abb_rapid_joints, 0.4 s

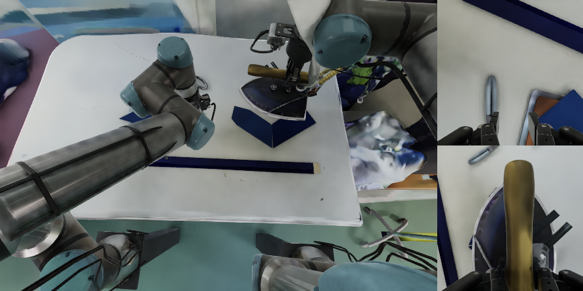R joints 87 -81 95 -104 -90 97, 550 -203 229, 0 -1 -100, 98 -18 0, 34. L joints 53 -75 112 -127 -90 -60, 496 97 78, 0 0 -100, -39 92 0, 41. Camera 158 -28 746, 32 3 -95, 6 -100 -2
T_ROB_R: MoveAbsJ [87.0,-81.2,95.4,-104.1,-90.1,97.4], vmax, fine, tool0;
T_ROB_R: g_MoveTo 34.1;
T_ROB_L: MoveAbsJ [52.5,-74.7,111.9,-127.2,-90.1,-60.3], vmax, fine, tool0;
T_ROB_L: g_MoveTo 40.8;

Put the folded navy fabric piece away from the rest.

T_ROB_R: g_MoveTo 0.3;
T_ROB_L: MoveAbsJ [53.8,-75.2,112.9,-127.7,-90.2,-62.2], vmax, fine, tool0;
T_ROB_L: g_MoveTo 40.1;
